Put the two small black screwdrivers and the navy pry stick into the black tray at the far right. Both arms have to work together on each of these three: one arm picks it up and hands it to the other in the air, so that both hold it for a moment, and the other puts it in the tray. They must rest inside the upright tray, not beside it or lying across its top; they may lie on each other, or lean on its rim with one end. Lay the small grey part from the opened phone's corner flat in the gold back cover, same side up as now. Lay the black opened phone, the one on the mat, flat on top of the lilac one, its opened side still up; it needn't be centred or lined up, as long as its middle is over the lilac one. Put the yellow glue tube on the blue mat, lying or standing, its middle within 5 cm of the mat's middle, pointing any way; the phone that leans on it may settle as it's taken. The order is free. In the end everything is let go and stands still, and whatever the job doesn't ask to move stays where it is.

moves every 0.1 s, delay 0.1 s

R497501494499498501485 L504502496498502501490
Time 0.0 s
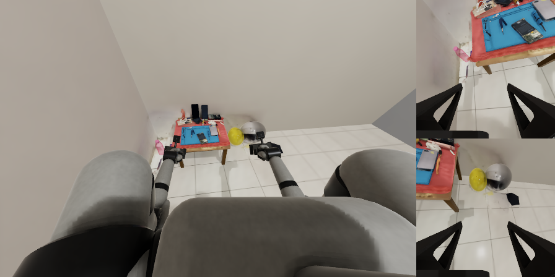C545 R587654385512565575598480501089e576602267 L445660382486569571598521498089e455602267

R495501489498495503485 L510505491495504501490
R489505477496491506478 L517509483491507502485
R485508468494489507486 L524511478489509502491
R488507473495491506493 L518511481491507502500
R488507474495491506485 L517512480490507502491
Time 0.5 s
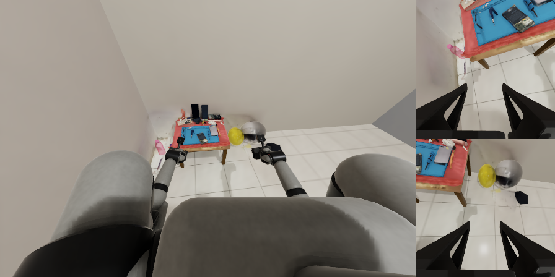C545 R583655377499569572598488513059e580602260 L451662377490576564596524487069e453601266

R485505471495489507485 L520512477488508503490
R488504472495490506493 L522510480490508502495
R490507469494491506486 L520507482490508502491
R486506468495489507486 L519508480489509503491
R487505472495490507493 L519507482490508503495
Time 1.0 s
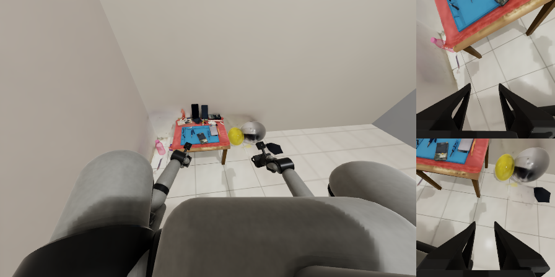C545 R575659362479574564595501530032e587601250 L460667366493587550592525469052e450600266

R488506471495490507493 L520508480489508503490
R486503469495489507493 L523509478488510503490
R489503476496491505500 L519508482491508502500
R493502483497494504500 L516509481490507503491
R494499489499495504500 L517510478488508504491
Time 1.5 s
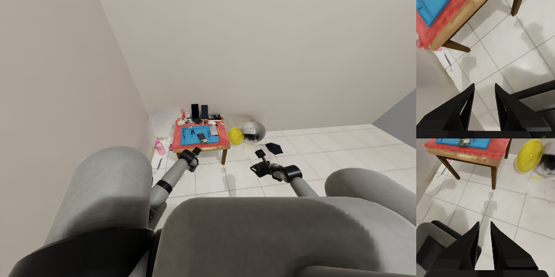C545 R569662348462576552589514544021e593599242 L471671357495594535585522452037e449597269

R494498492499496503500 L519508481490507502500
R497498496500497502500 L514505487493507502500
R498497500 L513504489493508502500
R499497501 L509503492495505501500
R499497500 L505503494496503502500
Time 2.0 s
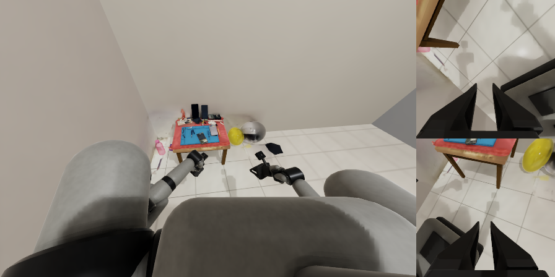C545 R568663346458576550586517548021e594598240 L479674349495598521577518438030e449594274

R499497500 L507504491496504502500
R499497500 L511504491496505501500
R499497501 L509503493496504500500
R499498501 L506502494496510501500
L506501494496517503500
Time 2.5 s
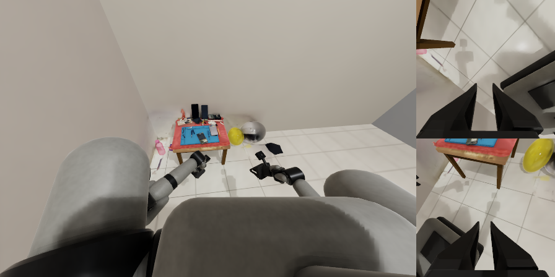C545 R568662346457575550586517548021e594597240 L481676346493598516571516431030e449592277

L503501496496519503500
L499501499497519504500
L499500501497532505500
L499499501497545506500
L493496505497548507500
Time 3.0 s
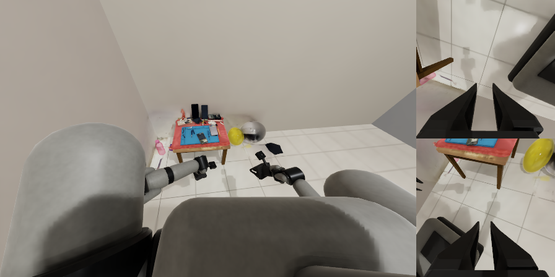C545 R568662346457575550586517548021e595597240 L486678342494599512529513405030e445580286

L490495509498547507500
L494496507498548507500
L497498502497549507500
L497498501497546507500
L497498503497544506500
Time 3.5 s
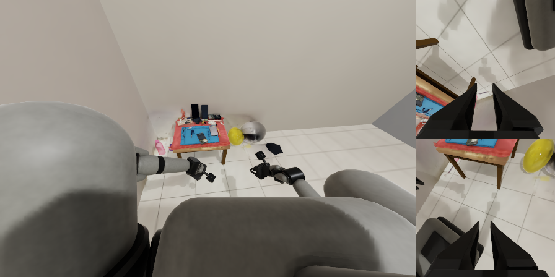C545 R568662346457575550586517548021e595597240 L484677343494599513442507418030e442564294

L501498502497532504500
L502498502499521503500
L503500500500511501500
L503501499500503500500
L502501499
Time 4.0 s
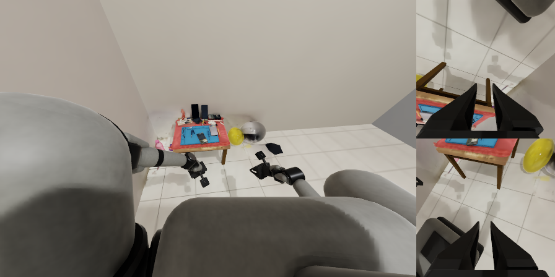C545 R568662346457575550586517548021e594597240 L483676344493599513414500449030e444559297

L502501499
L502501499
L502501498
L501501498
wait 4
B505501500
B510502501
B514503502
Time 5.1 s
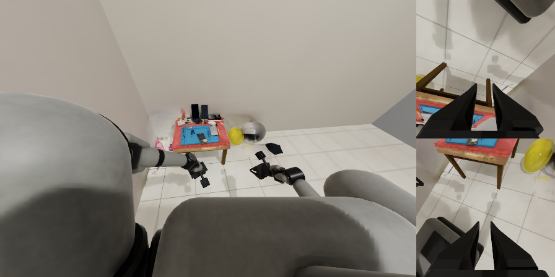C545 R568662346457575550586517548021e594597241 L483677344493599513414500450030e445559298

B518504502
B518504501
B519504501
B519504502
B519504502
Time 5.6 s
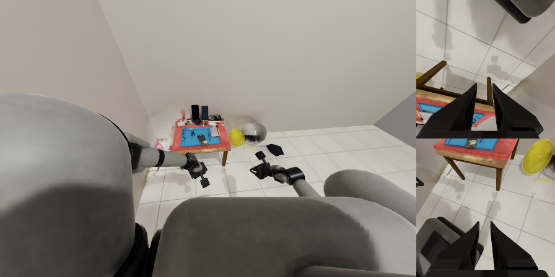C545 R568663343456575549586517549021e595598237 L484677340493599513414500449030e445560294

B519504502
B519505502
B519505502
B519505502
B519504503
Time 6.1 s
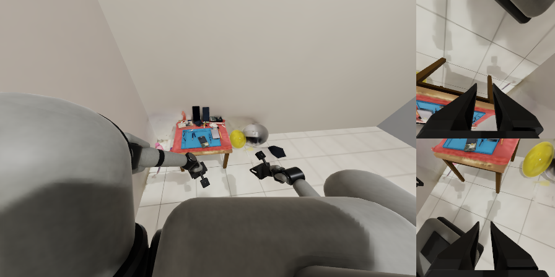C545 R567663344456575549585517549021e594599238 L482678341493599513414500449030e444560294

B519504502
B518504502
B518504502
B518505502
B519505503
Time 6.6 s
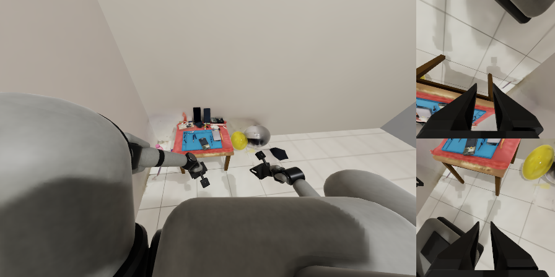C544 R569660345457575550586517548021e596595240 L484675343493599513414500450030e446557297

B519505502
B519504502
B519504502
B519504502
B519504502
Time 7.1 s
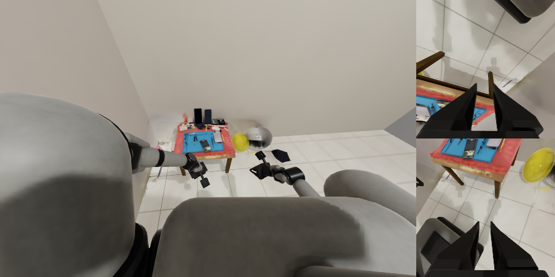C545 R568661344456575549586517549021e595596239 L483676342493599513414500449030e445558295

B519505502
B519505502
B519505502
B519504502
B519504502
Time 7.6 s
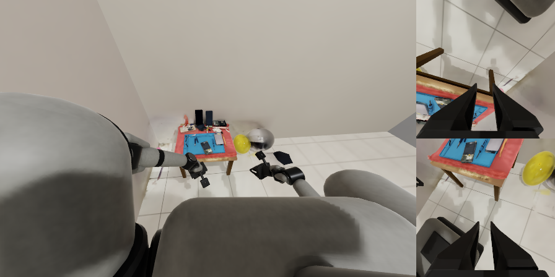C545 R566662344457575550586517548021e592597239 L481677343493599513413500450030e442559296

B519504503
B519504503
B519505502
B518505502
B518505502
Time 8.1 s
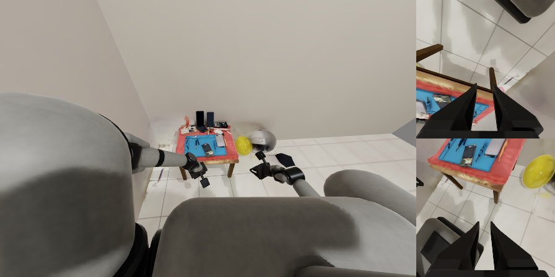C545 R567664343456575549586517549021e594600238 L482679341493599513414500449030e444561294

B518504502
B519504502
B519504502
B519504502
B519505502
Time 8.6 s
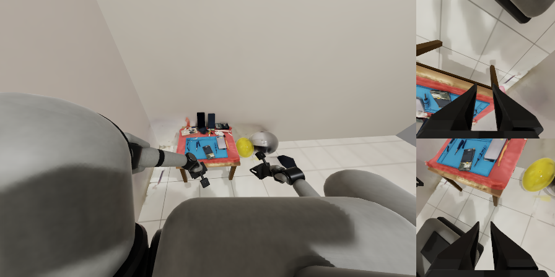C545 R567663345457575550586517548021e594598240 L483677343493599513414500450030e444559297

B519505502
B519505502
B519504502
B519504502
B519504503
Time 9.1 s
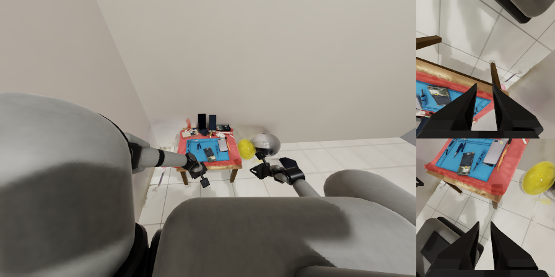C545 R567663346456575549586517549021e594598241 L483677344493599513414500449030e444559297

B519504503
B519505502
B519505502
B519505502
B519504502
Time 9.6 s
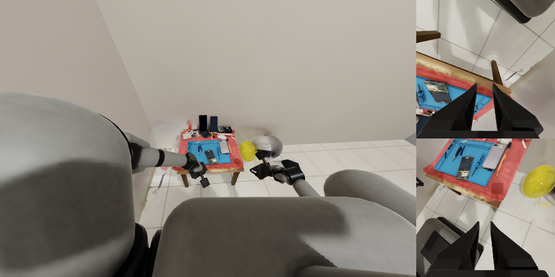C545 R563666341457575550586517548021e590601235 L479681339493599513413500450030e440563293

B518504502
B518504502
B518504502
B519504502
B519504502
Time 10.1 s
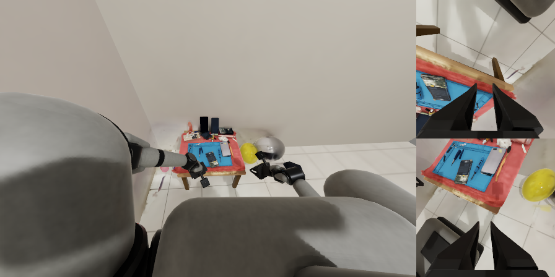C545 R568665344456575549586517549021e596601238 L484680341493599513414500449030e446562295

B519505502
B519505502
B519505502
B519504503
B519504503
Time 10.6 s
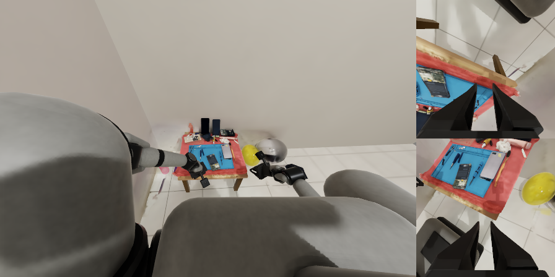C545 R566661339457575550586517548021e593596234 L482675337493599513414500450030e443557291

B519504502
B519504502
B519505502
B519505502
B519505502
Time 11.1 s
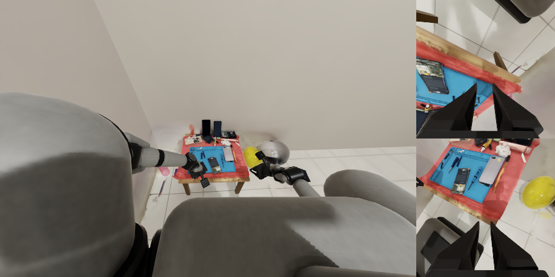C545 R565665344457575550586517548021e592600238 L481679342493599513414500450030e442561295

B519504502
B519504502
B519504502
B518504502
B518504502
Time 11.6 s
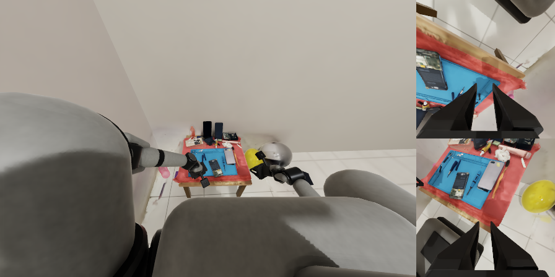C545 R565662345457575550586517548021e592597239 L481676343493599513413500450030e442559297

B518504502
B519505502
B519505502
B519505502
B519504502
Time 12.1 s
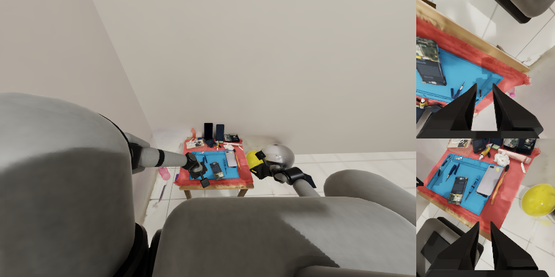C545 R568663345457575550586517548021e595599240 L483678343493599513414500450030e445560297

B519504502
B519504502
B519504502
B519505503
B519505503
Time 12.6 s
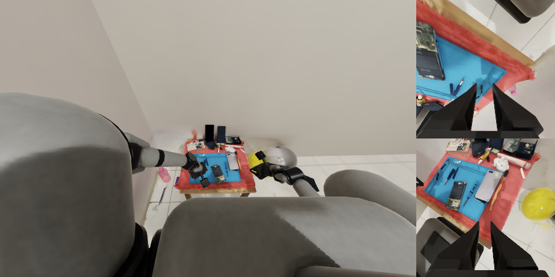C545 R566664344457575550586517548021e593599238 L482678342493599513414500450030e443561295

B519505502
B519504502
B519504502
B519504502
B519504502
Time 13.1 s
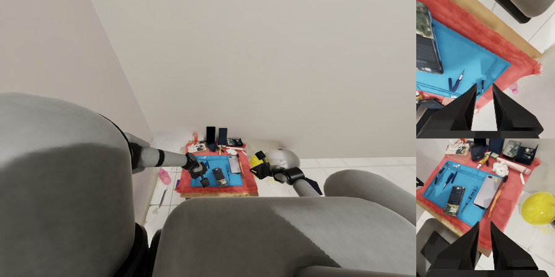C545 R567663344456575549585517549021e594598239 L482677342493599513414500449030e444560295

B519504502
B519504502
B519504502
B519505502
B518505502
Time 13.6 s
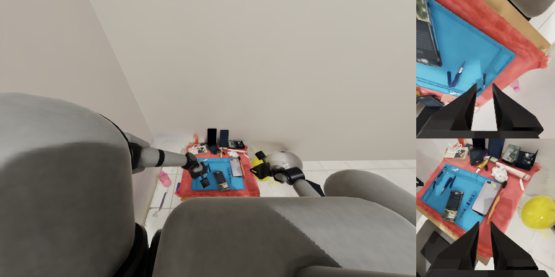C545 R567663347456575549585517549021e594599241 L482678344493599513414500449030e444560297

B518505502
B518504502
B519504502
B519504502
B519504502
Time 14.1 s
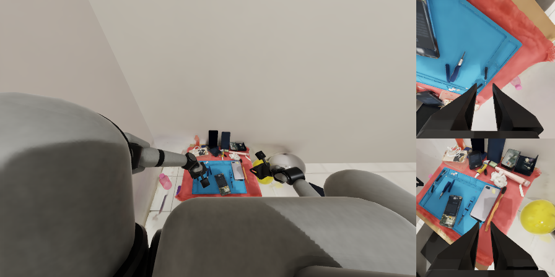C545 R569658343456575549585517549021e597593238 L484672340493599513414500449030e446555294

B519504502
B514503502
B509503501
B505502501
hold
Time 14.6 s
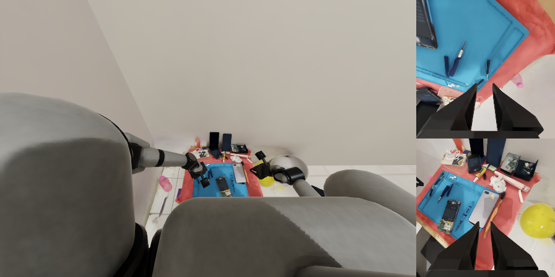C545 R569667341456575549586517549021e597603236 L485682339493599513414500449030e447564292

hold
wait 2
L499503500
L499506500499501500500
L499507498
L502507498
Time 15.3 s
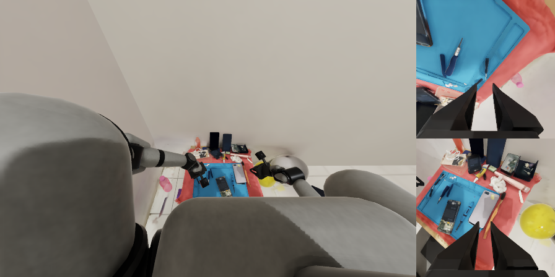C545 R569667341456575549586518549021e597603236 L484683339492599513414500449030e447565292

L502507499
L502506498500502500500
L502507498
L502508498
L501507497
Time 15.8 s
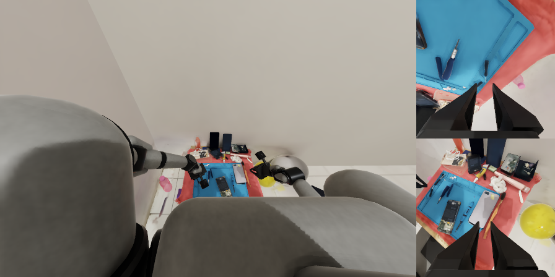C545 R569667341456575549586518549021e597603236 L483686339492599513413499450030e449567292

L501506498499502499500
L501507499
L501507498
L502507497
L502507498
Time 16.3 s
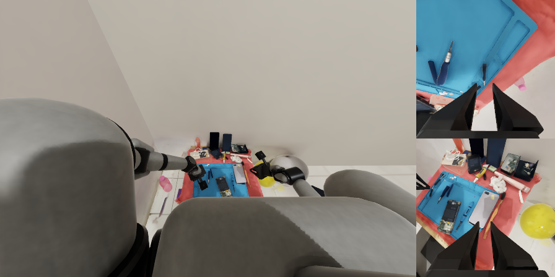C545 R569667341456575549586518549021e597603236 L483690339492599513413499452030e450569292

L501506499
L502507498
L503508498499502500500
L503507498
L503504498
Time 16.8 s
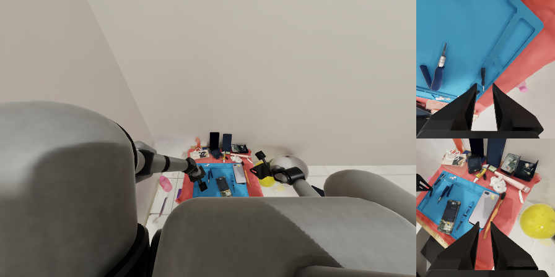C545 R569667341456575549586518549021e597603236 L482693339492599512412499452030e452572292

L503503499
L502503499
L502502499
L502502499
L502502499
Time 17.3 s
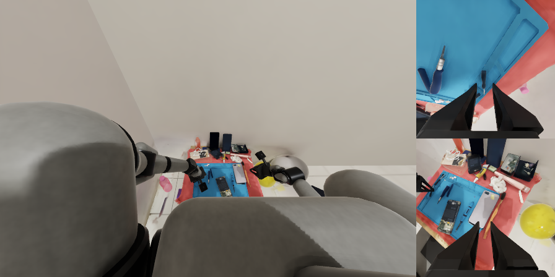C545 R569667341456575549586518549021e597603236 L483695339492599512412499453030e453573292

L502502498
L502502499
L502503499
L502502499
L502502498
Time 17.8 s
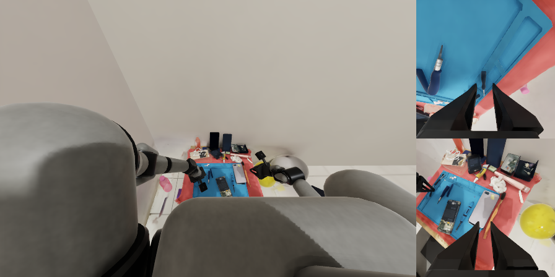C545 R569667341456575549586518549021e597603236 L482695339492599512412499453030e454574292

L503502498
L500500500
hold
hold
hold
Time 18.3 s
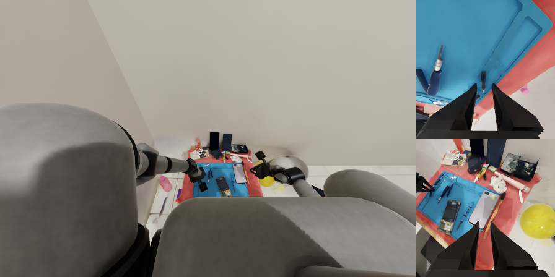C545 R569667341456575549586518549021e597603236 L482696339492599512412499453030e454574292

L500500500500500500495
L500499499500500500495
L500499499500500500492
L500500499500500501492
L499500500500500501492
L499499500500500500492
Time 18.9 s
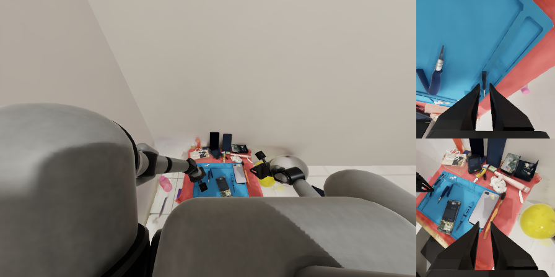C545 R569667341456575549586518549021e597603236 L483695339493599512412499453017e454574292

L499500500500500500493
L500500500500500500495
L500500500500500501495
L500500500500500500495
L499500500500500500495
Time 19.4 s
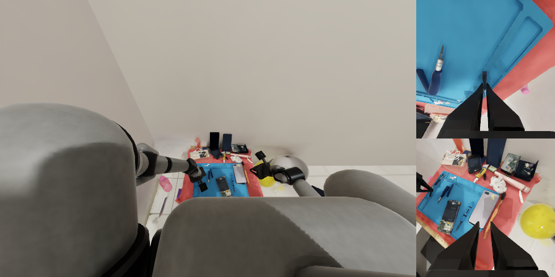C545 R569667341456575549586518549021e597603236 L483695339492599512412499453007e454574292

L500500500500500500495
L500499500500500500495
L500500500500500500506
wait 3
R496500501499500501500 L500495500
R493500502498499502500 L500490500
R485500504497498505500 L500482502501499499500
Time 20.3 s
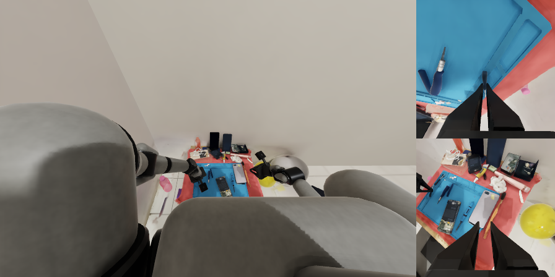C545 R569668341456575549585518549021e596603237 L484695338493599512411500453007e453573292

R479500507497497508500 L500475506502498499500
R476500508496497509500 L504477510505496495500
R475500509496497509500 L510481513507494491500
R474499510496496510500 L516487514508492488500
R474499510496496510500 L520489516509492486500
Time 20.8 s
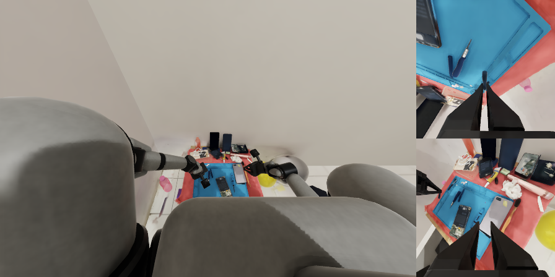C545 R558668344444571542579532552021e594604244 L488685342502598520415512449007e447568291

R475498510496497510500 L523490516509492485500
R473498510496497510500 L523491513508492486500
R473499510495496510500 L522491513509492486500
R473499510495496510500 L523491514509492485500
R473497511496496510500 L522492514508491485500
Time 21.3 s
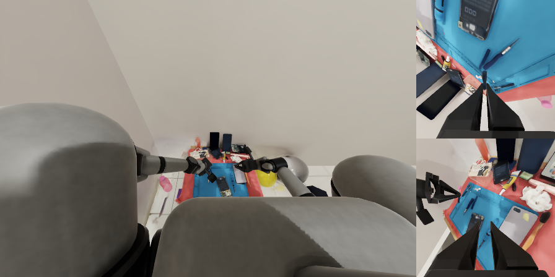C545 R545668349430564532569549554021e590604253 L500679351523590538428541444007e446572289

R472497510496496510500 L522491514509491485500
R475497509497497509500 L524491513509493486500
R480497508498498507500 L524492511507494487500
R484498506498498505500 L518493509505495490500
R489499503498498504500 L512495508504495493500
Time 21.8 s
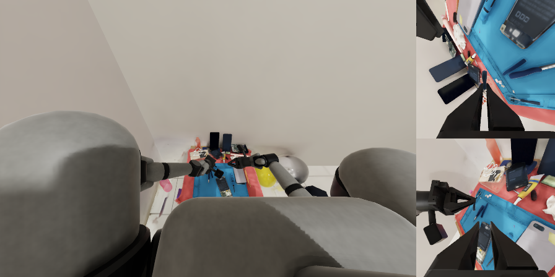C545 R534668353420555525558561554021e586604262 L511675357537576553448565444007e448578287

R493499503499499503500 L509496507504496494500
R495499502 L509496506504497494500
R495500501 L508497505503497495500
R495500501500499501500 L507497505502497496500
R496500500 L505498504502498497500
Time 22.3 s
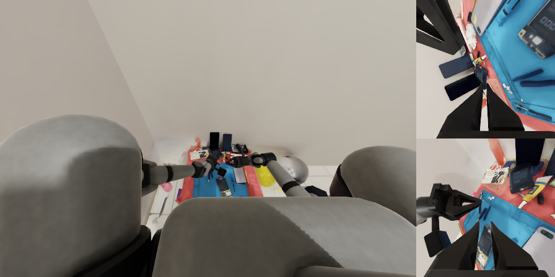C545 R532667354418552523556563554021e584603265 L515673360541569560457572446007e450582286

R498500500 L505497505502498497500
L504497505502497496500
L505497505502498496500
L503498503
L502499502
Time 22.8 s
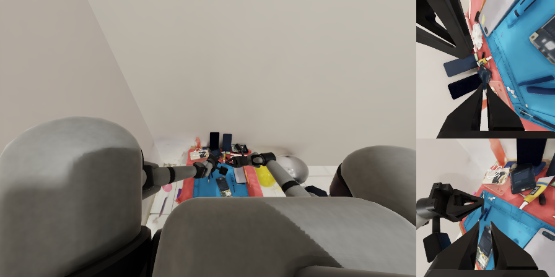C545 R531667354418552523555564554021e584603265 L517672362542565563462576447007e451583285

L502499502
L501499501
L501498501
L501499501
hold
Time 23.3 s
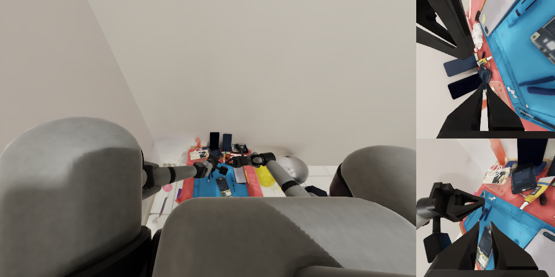C545 R531667354418552523555564554021e584603265 L517672362542565563463576447007e451584285

hold
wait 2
R497501501
R495503501
R489506503
R487508504
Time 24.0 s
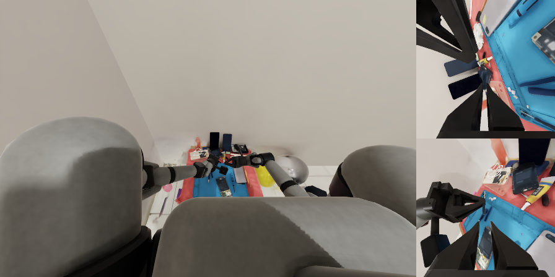C545 R530668354417552522555564554021e583603266 L517672362543565563463576447007e452584285

R489505504
R492503504
R495504504
R494504503500500500500
R494504503
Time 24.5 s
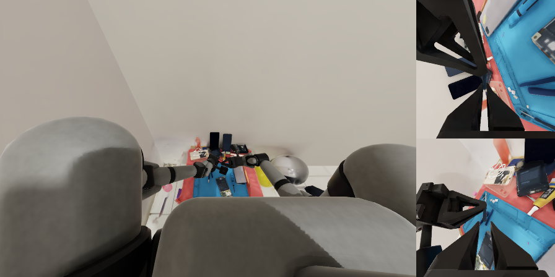C545 R524671355417551522554565554021e579604268 L517672362543565563463576447007e452584285

R495503503
R495503503
R495504502
R497502502
R498500501500500500495
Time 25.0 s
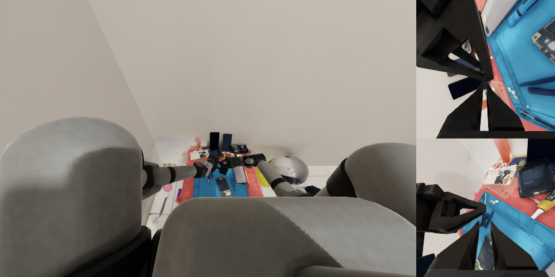C545 R522673356417551521553565554021e577603270 L517672362543565563463576447007e452584285

R500500501500500500495
R501501501500501500492
R501501501500501499493
R501500500500501499494
R501500500500500500495
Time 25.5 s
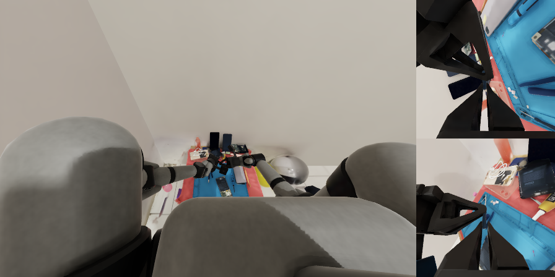C545 R521673356416551521553565554009e576603271 L517672362543565563463576447007e452584285

R501500501500500500495
R501500500500500500495
R501501499500500500495
R501501499500500500495
R500500500500500500506
R500499500
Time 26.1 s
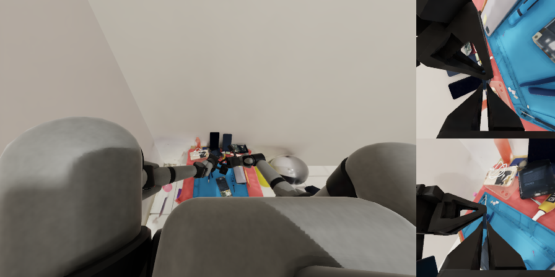C545 R521673356417551521553565554007e576603271 L517672362543564563463576447007e452584285

hold
hold
L500499499500500500519
L500499499500500500519
L500500500500499500512
